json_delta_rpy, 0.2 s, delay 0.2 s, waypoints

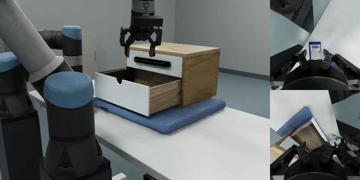R 331 -134 257, 15 29 -95, -87 49 1, 75. L 204 128 43, -2 3 -100, 84 55 0, 65. Camera -290 -840 396, 62 73 -28, 76 -65 0

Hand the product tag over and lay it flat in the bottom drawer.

{"right": {"position": {"x": 0.2, "y": -0.2, "z": 0.2}, "rotation": {"roll": -0.4, "pitch": -0.5, "yaw": 0.1}}, "left": {"position": {"x": -5.0, "y": 6.0, "z": -19.8}, "rotation": {"roll": 1.0, "pitch": 0.9, "yaw": 0.0}, "grip": 0.76}}
